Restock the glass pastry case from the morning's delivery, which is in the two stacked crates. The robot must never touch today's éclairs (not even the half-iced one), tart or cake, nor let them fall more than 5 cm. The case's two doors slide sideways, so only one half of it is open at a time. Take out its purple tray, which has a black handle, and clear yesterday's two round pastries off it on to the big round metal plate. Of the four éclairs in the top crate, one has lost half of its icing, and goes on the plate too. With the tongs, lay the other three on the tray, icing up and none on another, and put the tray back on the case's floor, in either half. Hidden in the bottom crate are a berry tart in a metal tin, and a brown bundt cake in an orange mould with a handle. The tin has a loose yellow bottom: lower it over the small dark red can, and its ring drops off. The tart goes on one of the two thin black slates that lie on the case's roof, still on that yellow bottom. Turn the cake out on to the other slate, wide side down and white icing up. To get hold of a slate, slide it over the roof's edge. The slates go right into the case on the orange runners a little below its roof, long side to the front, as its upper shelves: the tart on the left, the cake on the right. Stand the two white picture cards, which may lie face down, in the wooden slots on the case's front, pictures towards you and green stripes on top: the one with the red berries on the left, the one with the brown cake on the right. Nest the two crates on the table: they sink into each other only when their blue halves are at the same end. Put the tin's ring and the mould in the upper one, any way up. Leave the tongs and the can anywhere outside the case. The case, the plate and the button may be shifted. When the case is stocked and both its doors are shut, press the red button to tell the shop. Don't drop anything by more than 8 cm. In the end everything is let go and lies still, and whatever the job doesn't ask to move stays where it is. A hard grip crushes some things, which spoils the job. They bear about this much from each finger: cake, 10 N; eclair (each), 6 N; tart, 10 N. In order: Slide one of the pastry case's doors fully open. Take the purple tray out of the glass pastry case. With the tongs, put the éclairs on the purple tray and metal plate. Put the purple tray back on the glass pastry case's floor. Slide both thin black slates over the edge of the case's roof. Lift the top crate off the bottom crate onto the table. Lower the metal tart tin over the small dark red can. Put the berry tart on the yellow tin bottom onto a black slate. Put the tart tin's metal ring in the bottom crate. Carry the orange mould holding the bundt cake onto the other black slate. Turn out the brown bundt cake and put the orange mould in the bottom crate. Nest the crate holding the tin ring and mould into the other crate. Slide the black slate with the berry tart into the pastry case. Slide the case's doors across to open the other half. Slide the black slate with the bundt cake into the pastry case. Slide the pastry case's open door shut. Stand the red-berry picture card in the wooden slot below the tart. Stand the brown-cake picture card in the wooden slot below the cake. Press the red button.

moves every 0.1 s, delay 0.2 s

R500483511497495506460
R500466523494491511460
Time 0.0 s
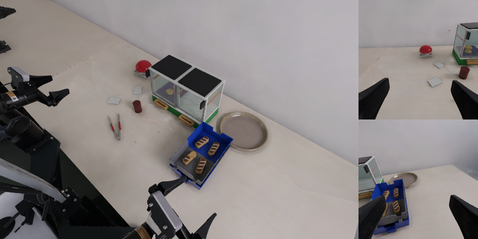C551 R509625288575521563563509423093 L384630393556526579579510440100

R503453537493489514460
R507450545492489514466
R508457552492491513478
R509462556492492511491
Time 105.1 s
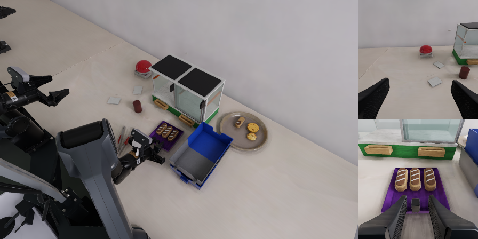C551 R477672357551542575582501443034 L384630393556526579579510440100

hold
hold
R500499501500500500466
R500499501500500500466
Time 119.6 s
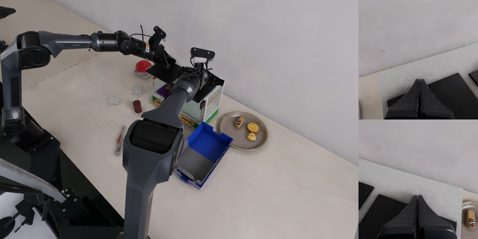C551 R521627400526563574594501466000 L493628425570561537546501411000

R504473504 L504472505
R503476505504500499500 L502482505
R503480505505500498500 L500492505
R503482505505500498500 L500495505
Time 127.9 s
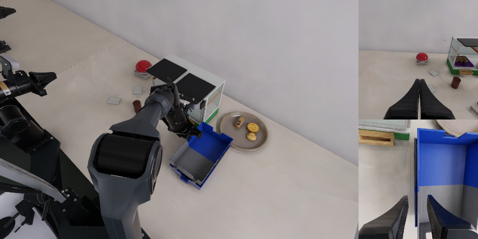C551 R503653348525597506578483440029 L385618393560524577579502438000

R504514500
R504512500
R505511500
R505511500
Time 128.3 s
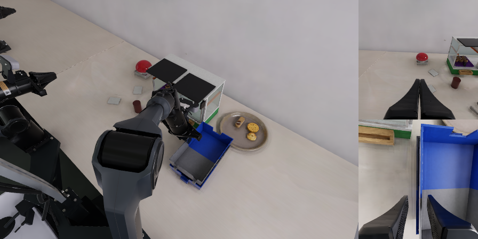C551 R503656348525597506578483440029 L385618393560524577579502438000

R505512499
R504511499
R504508499
R503505499
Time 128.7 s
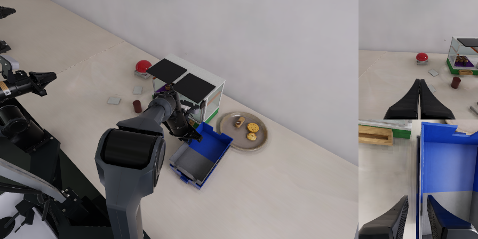C551 R504659349525597506578483440029 L385618393560524577579502438000

R503503498
R502503498
R502503498
R502502499
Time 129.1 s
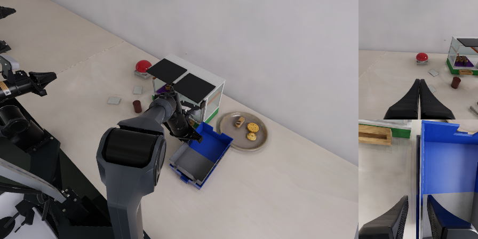C551 R504660349525597506578483440029 L385618393560524577579502438000

hold
hold
hold
hold
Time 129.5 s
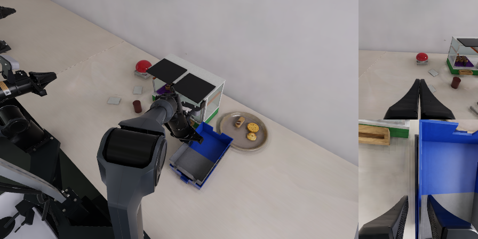C551 R505660348525597506578484440029 L385618393560524577579502438000

R500500500500500501471
R500500500500500501471
R500500500500500500484
hold
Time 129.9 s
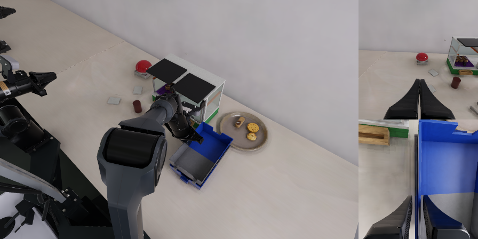C551 R505660348525597506578484439003 L385618393560524577579502438000

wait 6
R501487498
R503474497500499500498
R512472486500495500498
R522472478501491499498
R529477472501489499498
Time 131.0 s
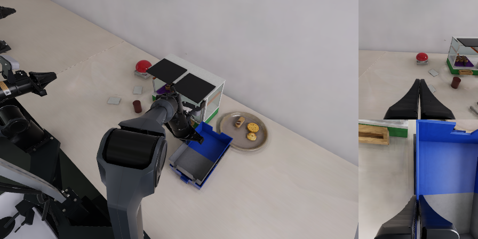C551 R506656346524597507580484442003 L385618393560524577579502438000

R529485466500489499498
R527488466501488499498
R526488467502488499498
R519489479502491499498
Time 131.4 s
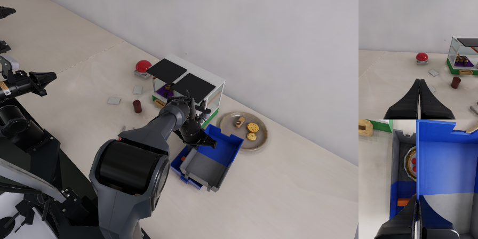C551 R514653336523597507585484450003 L385618393560524577579502438000

R518490478503491498498
R519491474503489498498
R521490468503487498498
R516491478502490498498
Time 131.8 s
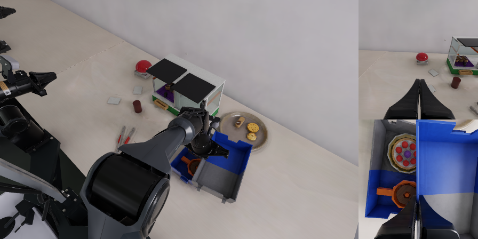C551 R521652324521597510590484460003 L385618393560524577579502438000

R517491479502488498498
R521491476502484498498
R520491479503484498498
R521491478503482498498
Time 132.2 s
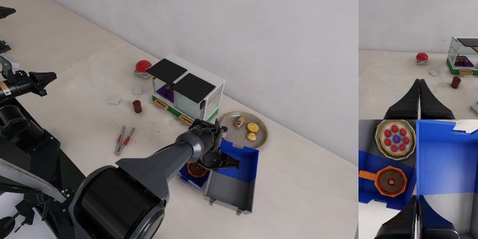C551 R526651316519597512594485471003 L385618393560524577579502438000

R523491478503480497498
R526495479502476497498
R528499480502475497498
R528509485502475497498
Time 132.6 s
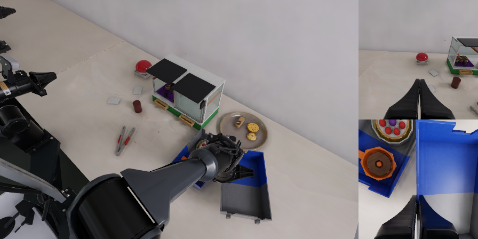C551 R532651307515597516599486490003 L385618393560524577579502438000

R530518490502475497498
R530523495502478497498
R529522499503483496498
R526519500503487496498
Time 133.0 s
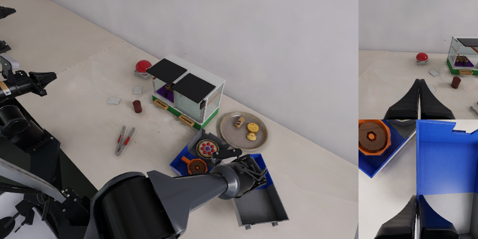C551 R539658301508598520598489517003 L385618393560524577579502438000

R520509502503492496498
R516506503503495496498
R514506504502497496498
R513507503502498496498
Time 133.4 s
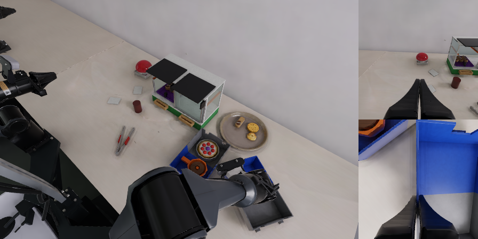C551 R543665300505597522595488529003 L385618393560524577579502438000

R512506502502499497498
R511503502502500497498
R508503503502500497498
R507504503502500497498
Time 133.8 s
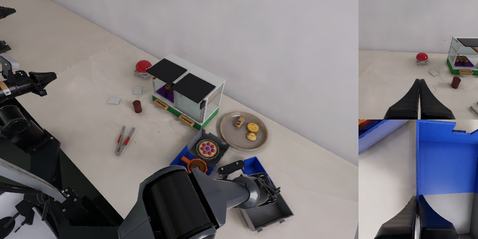C551 R545669300506597523594487531003 L385618393560524577579502438000

R506505503
R505506502
R504503501
R503501501
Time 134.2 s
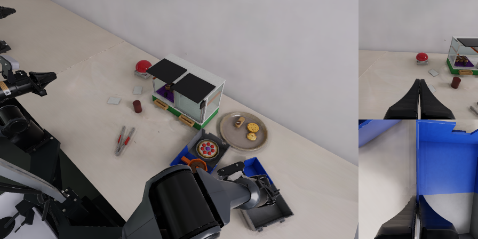C551 R546671300507597523594485532003 L385618393560524577579502438000

R502501501
R503500501
R503500501
R503500500
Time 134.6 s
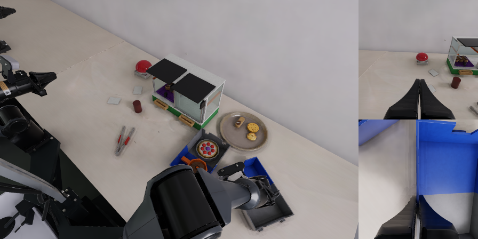C551 R546671300508597524594485531003 L385618393560524577579502438000

R502500500
R502500500
hold
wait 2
R500500500500500501540
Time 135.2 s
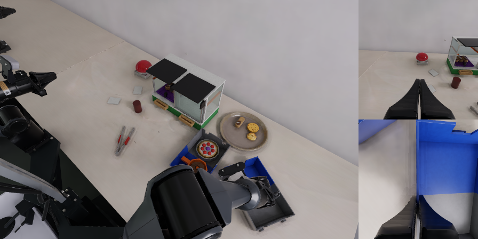C551 R547671301509597525594484531003 L385618393560524577579502438000

R500500500500500501540
R499500500500500501540
R499499501500500500540
R499499501500500500540
R500499501500500500534
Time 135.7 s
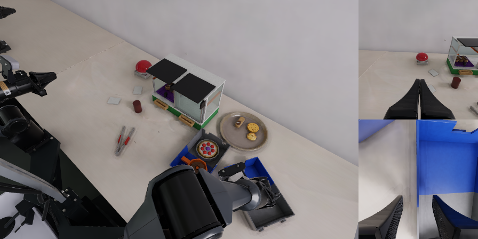C551 R547671300509597524594484531060 L385618393560524577579502438000

R500499501500500500518
R500499501500500500506
hold
hold
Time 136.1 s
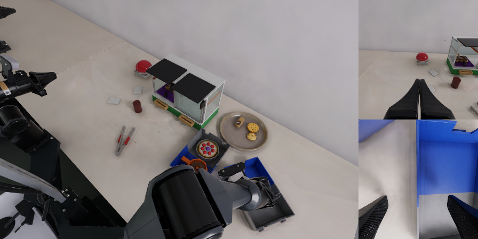C551 R547671300509597524594484531094 L385618393560524577579502438000

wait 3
R497484499500503500500
R493468498500505501500
R488467509500512502500
R483475520500517502500
R480486529500521502500
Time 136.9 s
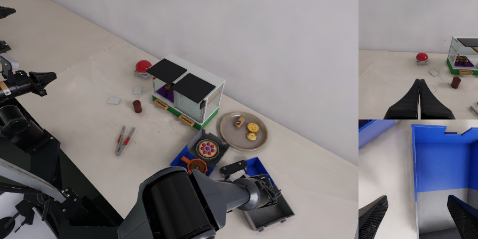C551 R545663302511596524596484522094 L385618393560524577579502438000

R479489531501523502500
R478490531503523501500
R478490531505524501500
R478490532507523500500
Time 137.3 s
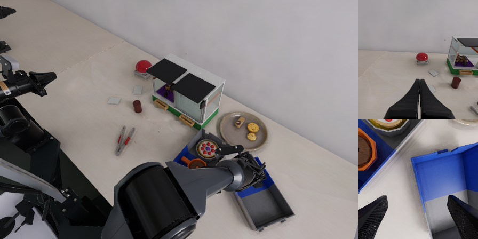C551 R538659313514597522599486499094 L385618393560524577579502438000

R478491532508523500500
R480494533509522500500
R482496535509522501500
R487499537510521501500
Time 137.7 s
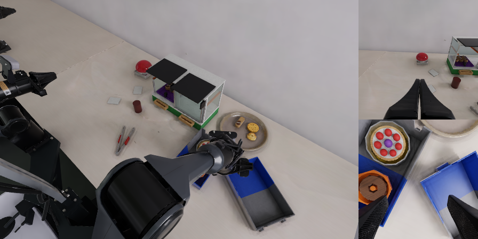C551 R532657323519595524596487476094 L385618393560524577579502438000

R491503538510520501500
R497503528508514500500
R498504526507511500500
R498504525507509500500
